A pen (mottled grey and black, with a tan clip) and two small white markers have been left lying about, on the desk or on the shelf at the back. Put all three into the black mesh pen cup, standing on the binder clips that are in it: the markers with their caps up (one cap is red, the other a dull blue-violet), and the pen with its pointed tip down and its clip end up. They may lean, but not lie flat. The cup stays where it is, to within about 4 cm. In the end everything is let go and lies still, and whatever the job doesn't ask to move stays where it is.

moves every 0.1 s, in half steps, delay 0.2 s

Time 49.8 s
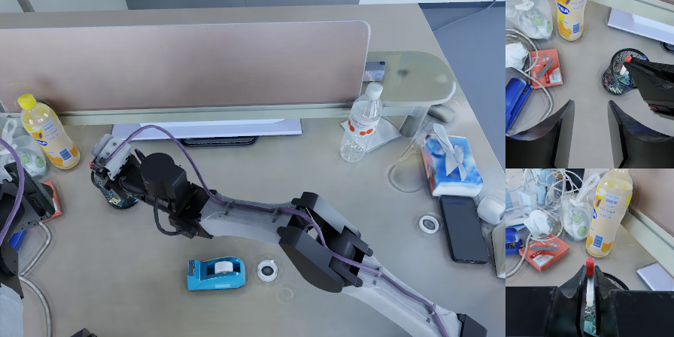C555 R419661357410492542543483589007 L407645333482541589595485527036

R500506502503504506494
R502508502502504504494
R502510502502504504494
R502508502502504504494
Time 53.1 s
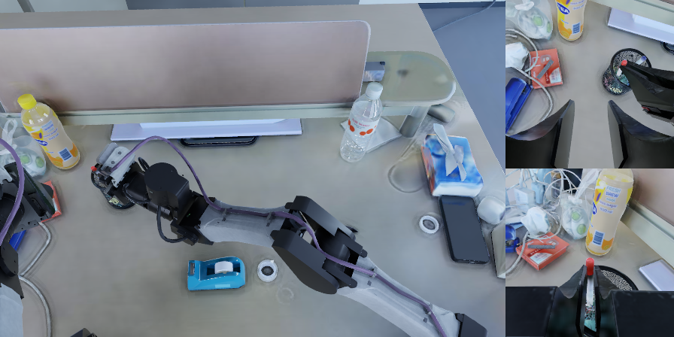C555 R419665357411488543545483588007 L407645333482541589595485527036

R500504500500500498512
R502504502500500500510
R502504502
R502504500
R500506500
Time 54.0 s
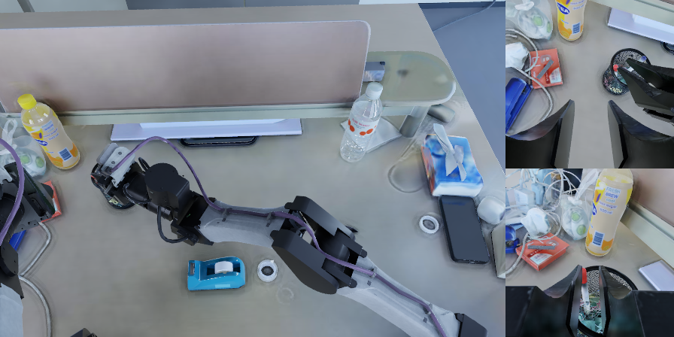C555 R419665357411488543545483588019 L407645333482541589595485527036

hold
R500504500
hold
hold
R502504502
R502504502
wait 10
R502476500
R504452498
R529424495494500485500
R551394492487500472500
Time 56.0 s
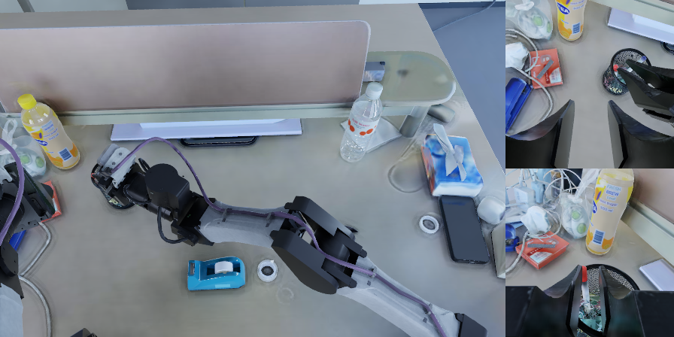C555 R419666357411488543545483588019 L407645333482541589595485527036

R574378488484500464518
R582368487484500466518
R581386493487500470511
R589424496486500466500
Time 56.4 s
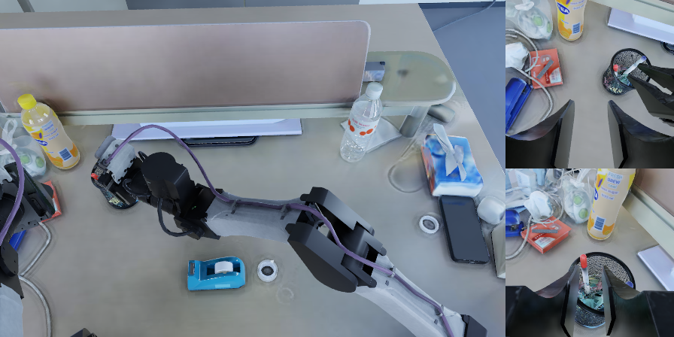C555 R424663355410503544543483589025 L407645333482541589595485527036

R597458493482498460500
R594472486480496460500
R598462483480496462500
R603450479482496464500
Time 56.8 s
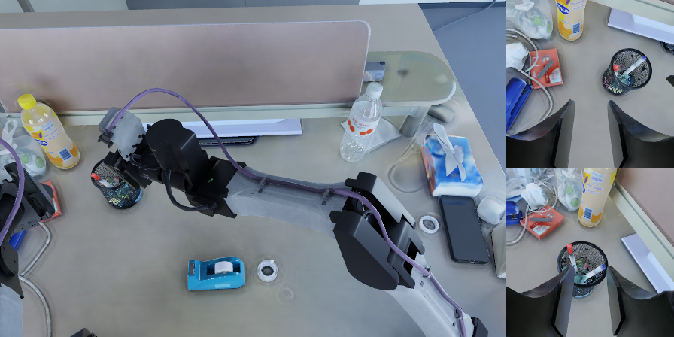C555 R437651355413521545542483589036 L407645333482541589595485527036

R599444477483496468500
R605446475484496466500
R610450474484494466500
R603448475483494468500
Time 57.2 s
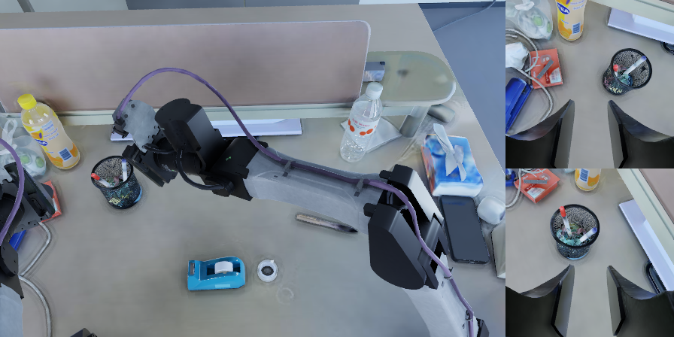C555 R449651355419541542539483591036 L407645333482541589595485527036

R605440475485494470500
R609434476485496470500
R606434471487496472500
R610438472485496472500
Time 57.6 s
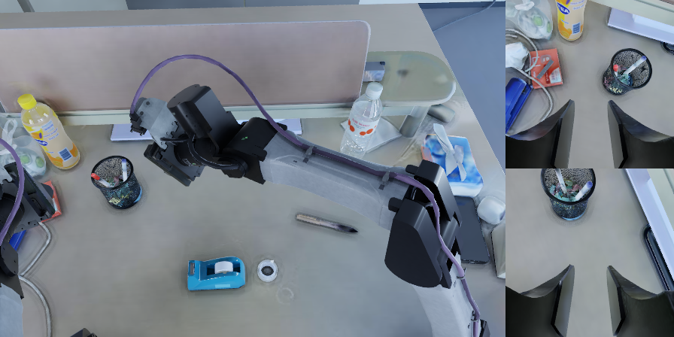C555 R462654354429559538536484592036 L407645333482541589595485527036

R614446470483496470500
R610450470483494472500
R614456468483496470500
R617460464483494470500
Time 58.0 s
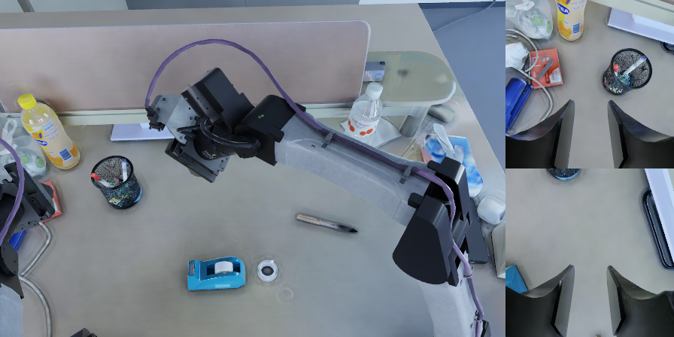C555 R473653353438571533534486593036 L407645333482541589595485527036

R611460462483494472500
R613462462483496470500
R613462462483496470500
R609466464485496472500
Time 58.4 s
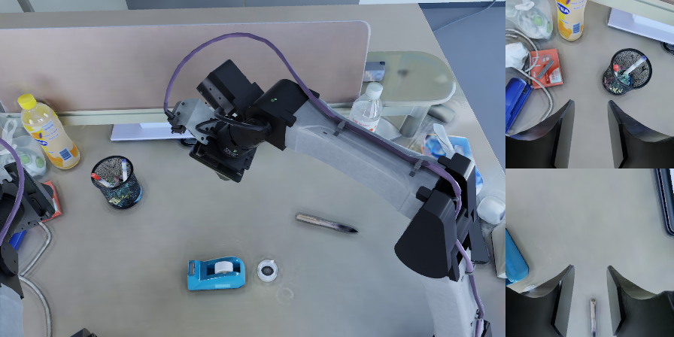C555 R489657352453585526531488594036 L407645333482541589595485527036

R613476464483496468500
R616482466484498466500
R614484466484498466500
R616494466484498464500
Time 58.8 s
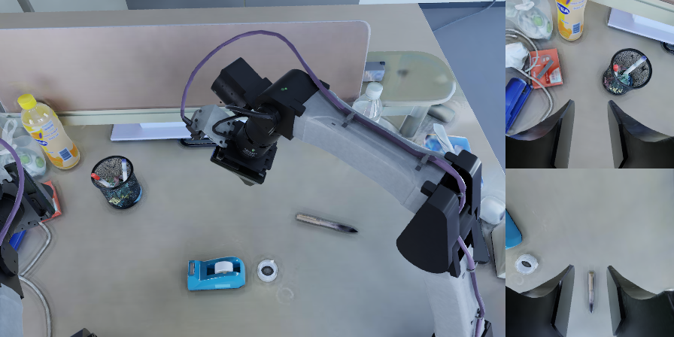C555 R500659350466592518528492596036 L407645333482541589595485527036

R619506463482498462500
R617510462480500462500
R613510462480500460500
R606510465482500462500
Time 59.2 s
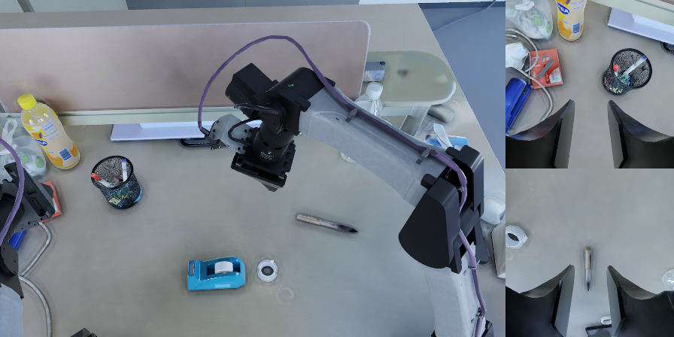C555 R512664349480597511527494596036 L407645333482541589595485527036

R600514465482498462500
R584508465483498468500
R570506469485498472500
R558508470486500476500
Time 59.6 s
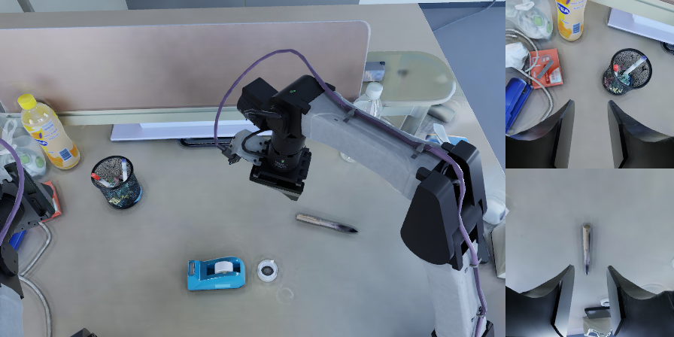C555 R522670348493600506527496596036 L407645333482541589595485527036

R554512470486500478500
R549512473486500478500
R543508479488500483500
R536500484490500485500
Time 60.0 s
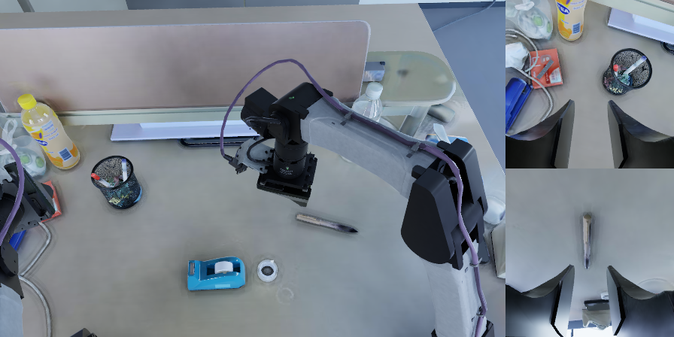C555 R527674346502600503526497597036 L407645333482541589595485527036

R534504482489502487500
R532506483491502487500
R530508483491502489500
R528510485493502489500
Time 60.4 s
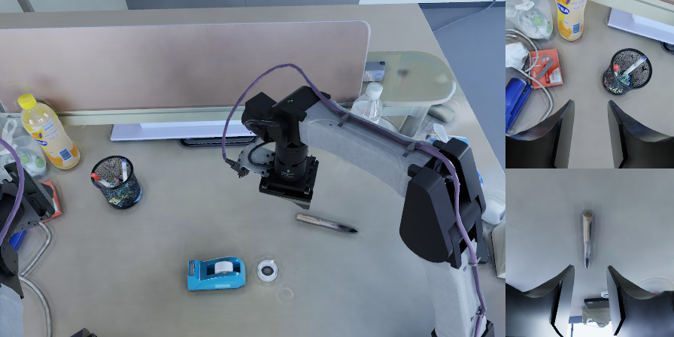C555 R529676346504600502525497597036 L407645333482541589595485527036

R528504485493502491500
R528500485493502491500
R526494487493502491500
R526490487493502491500
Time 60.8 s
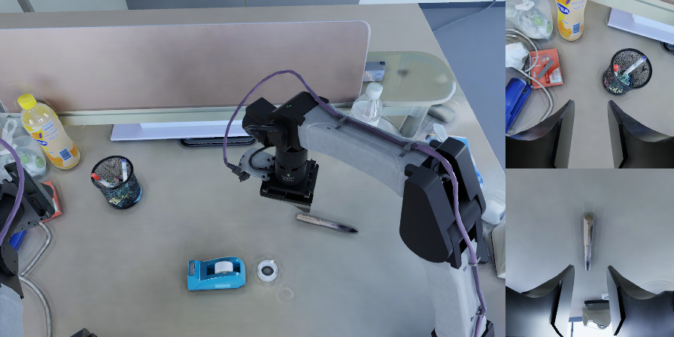C555 R529678346505600501525498597036 L407645333482541589595485527036

R526488485493502491500
R526488485493500491500
R526488485493502491500
R526488485493502491500
R526488485493502491500
R526488485493502491500
R526488485491502491500
R526488483491500491500
R524488483493500491500
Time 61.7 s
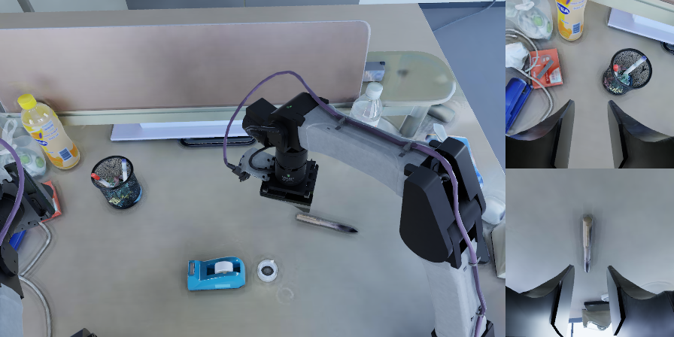C555 R529679346505600502525497597036 L407645333482541589595485527036

R520490482493500491500
R520490482493500491500
R520490480493500491500
R520490480491500491500
R520490480491500491500
R518490480491500491500
R518490480493500493500
R518490482493500493500
R518490482493500493500
R518490482493500493500
R518490482493500493500
R518490482493500493500
R518490482493500493500
R514490485495500493500
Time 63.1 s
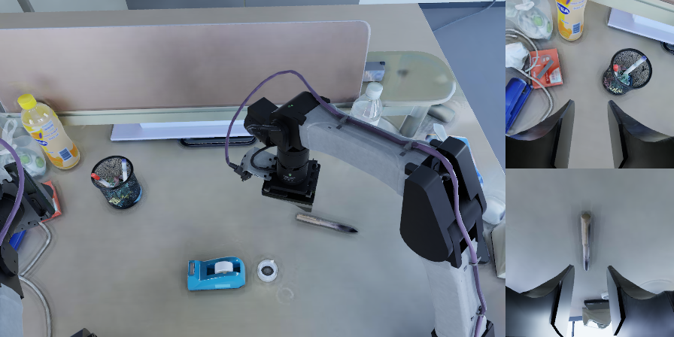C555 R530679346506600501526498597036 L407645333482541589595485527036

R509492491
R507492495
R502494496
R502494498
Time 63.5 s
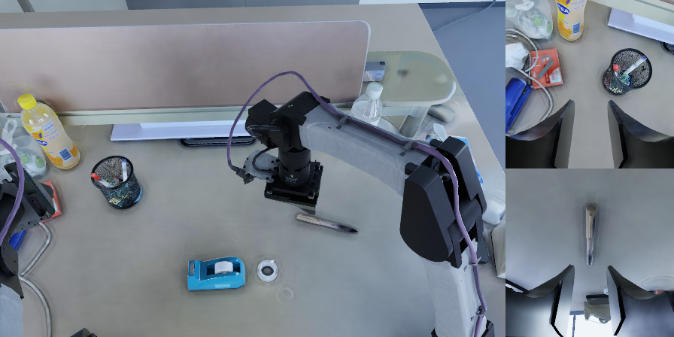C555 R532678344509600498526499597036 L407645333482541589595485527036

R502494498
R504510498500500500494
R506526497500500500494
R508548497
R499552506504502504500
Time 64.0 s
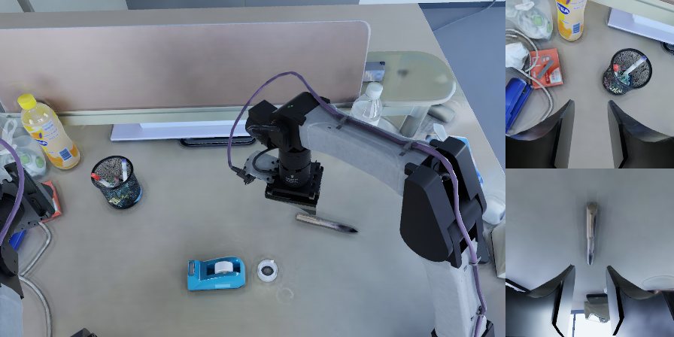C555 R533679343510599497526500597032 L407645333482541589595485527036

R492548515507502507500
R486532521509502509500
R486530519509502509500
R488532517507502507500
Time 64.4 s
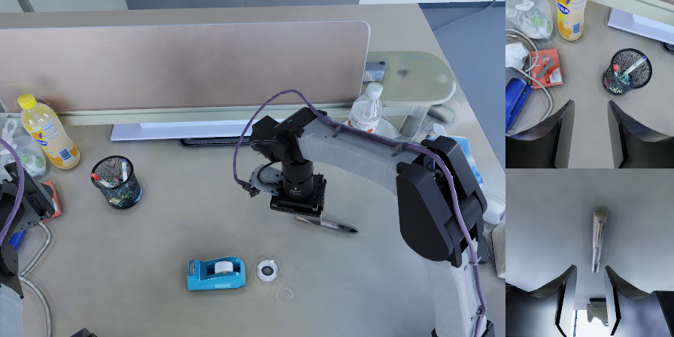C555 R536686341512599494526502596031 L407645333482541589595485527036

R491532513505502507500
R491530513506502505500
R489524513506502505500
R489524511504502504500
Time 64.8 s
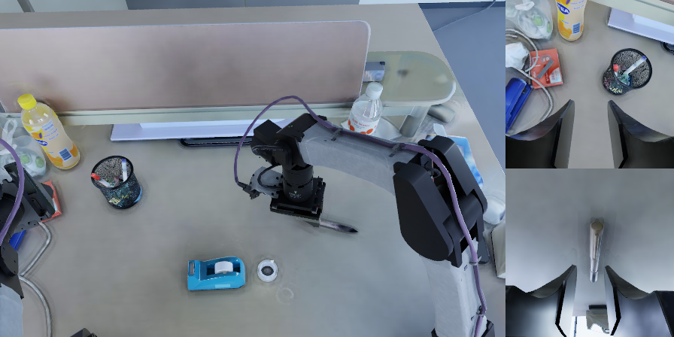C555 R535689342511599496527501596031 L407645333482541589595485527036

R491526509
R493530507
R493528507
R493526509
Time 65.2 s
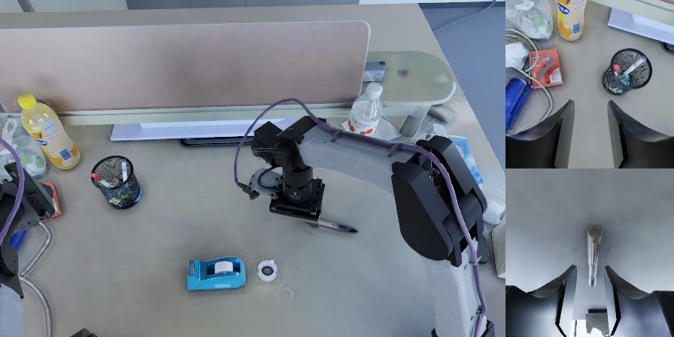C555 R535692342510599497527500596031 L407645333482541589595485527036

R491520509
R491516509
R491514507
R491514507
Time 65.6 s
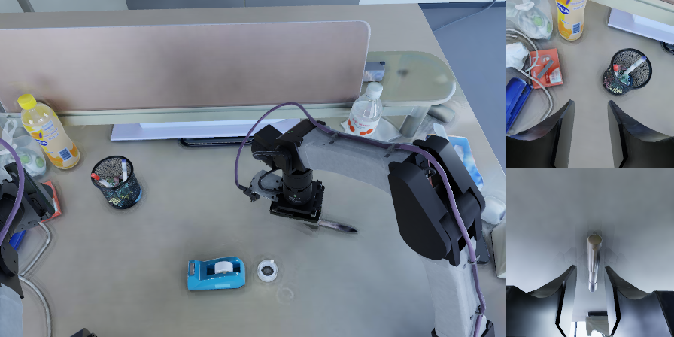C555 R535693342510599497527500596031 L407645333482541589595485527036

R493514507
R493514507
R493514507
R493514507
R493514507
R493514505
R493512505
R496506504
R496504504
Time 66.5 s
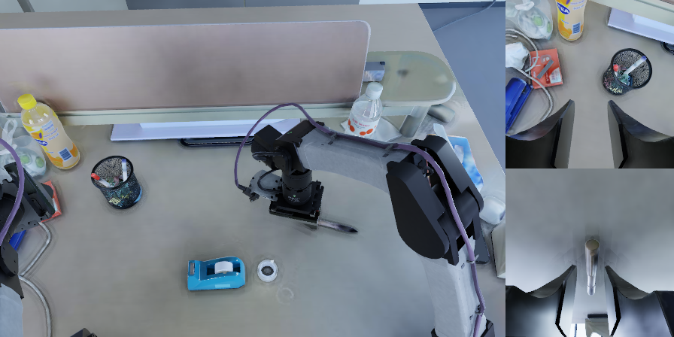C555 R535694343510599497527500596031 L407645333482541589595485527036

R496502502
R496502502
R496502502
R496502502
R496502502
R496502502
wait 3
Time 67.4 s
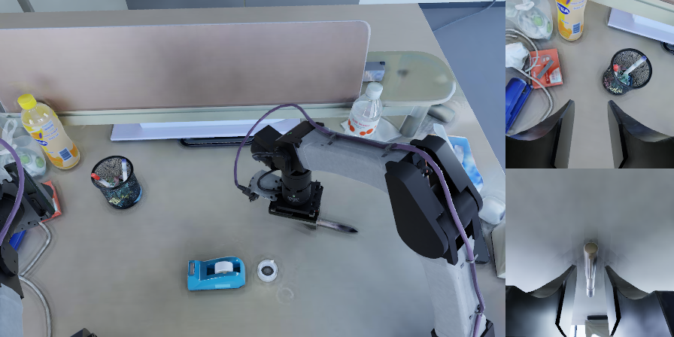C555 R535695343509600498527500596031 L407645333482541589595485527036

hold
R498500500500500500470
R498500500500500500470
R498500500502500500485
R498500500502500500491
R498500500502500500491
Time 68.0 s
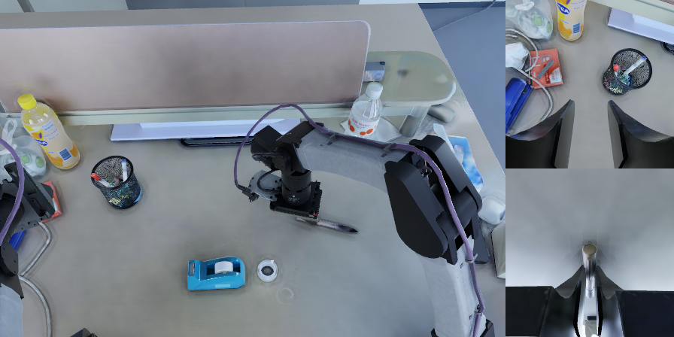C555 R535695343509600498527500596010 L407645333482541589595485527036

R498500500500500502491
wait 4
R500476500
R500452500502500502491
R482414502508502519491
R466378502514502534491
R439352505521504549491
R419340507524504555491
R401352507524506557491
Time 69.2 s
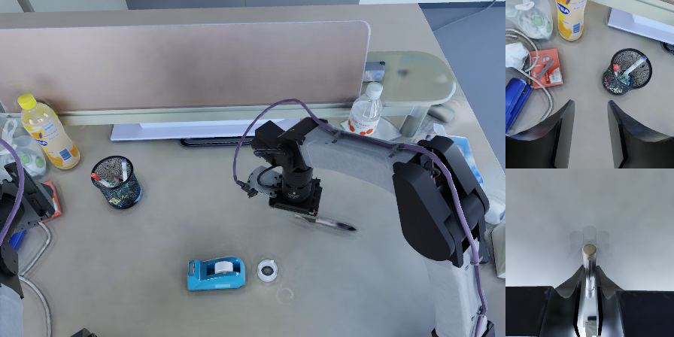C555 R532690344503600500528499596010 L407645333482541589595485527036

R391372504522506557491
R377386501522504559491
R367384504525502563491
R394398509522502553491
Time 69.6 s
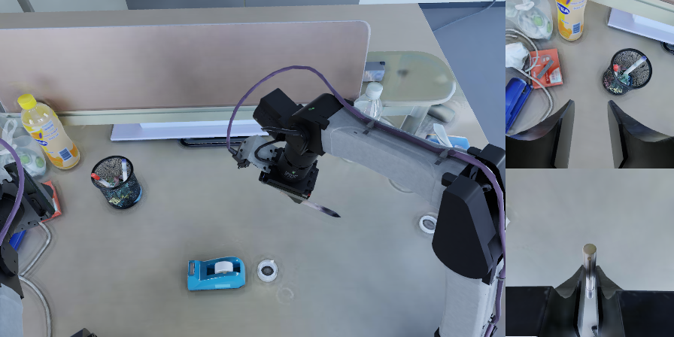C555 R522673346481598511532496595010 L407645333482541589595485527036

R400394513522502553491
R400394517522504553491
R396392515524502553491
R386386514526502555491
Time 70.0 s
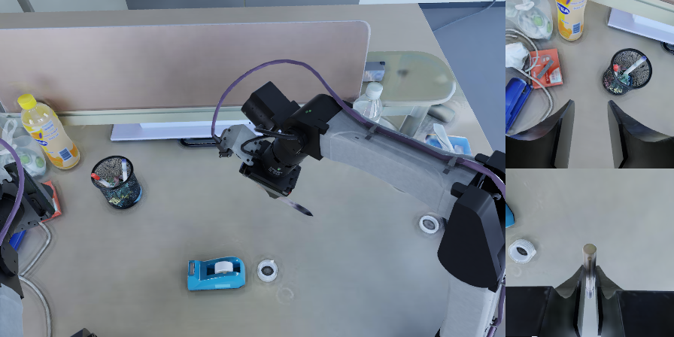C555 R509668346465592517534496594010 L407645333482541589595485527036

R382378513528502559491
R406386514525500551491
R412386514525500549491
R406382514527500551491
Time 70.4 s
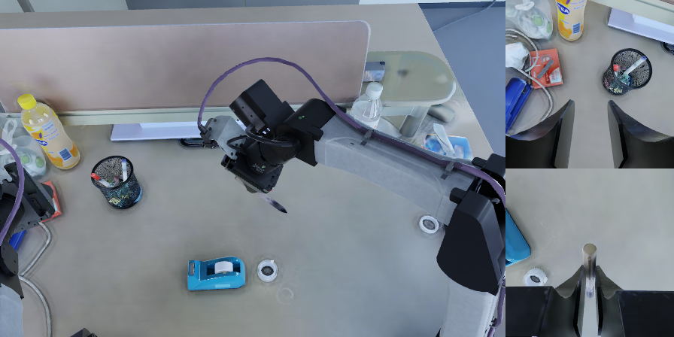C555 R498664347452585523537496593010 L407645333482541589595485527036

R390376514528502557491
R406384510525500549491
R412386511525500549491
R410388514525502551491
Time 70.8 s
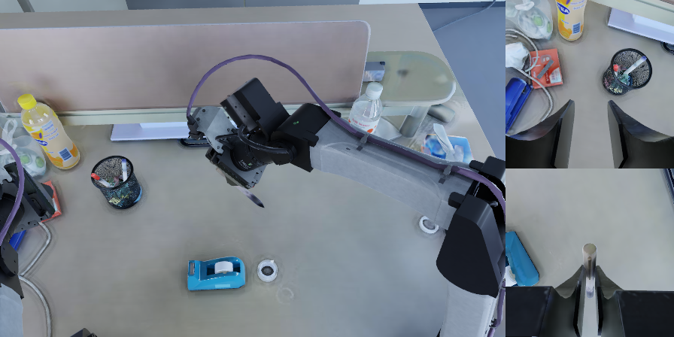C555 R488659349441576528538495592010 L407645333482541589595485527036

R394384517528502555491
R390388514528502555491
R388394516528502555491
R385402520526504555491
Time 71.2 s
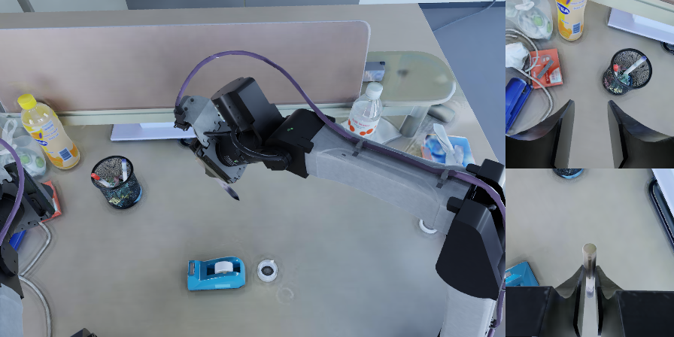C555 R480653350432566533540495592010 L407645333482541589595485527036

R391412522524506553491
R387410522524506553491
R385396522526506557491
R389386522528506559491
